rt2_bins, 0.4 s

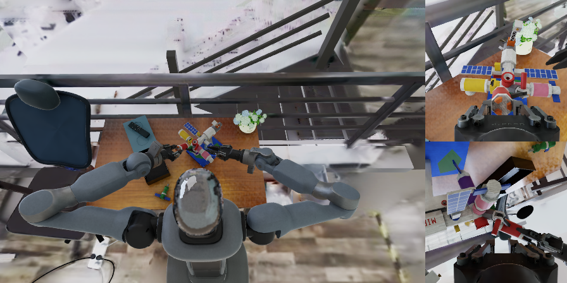R 413 -25 247, 34 92 -20, -86 39 34, 22. L 420 120 246, 58 -46 -67, -66 -75 -5, 34. Camera -157 -35 1370, 48 -1 -88, -2 -100 0

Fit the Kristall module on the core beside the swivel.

0 128 128 128 128 128 128 199 135 118 139 173 129 98 255
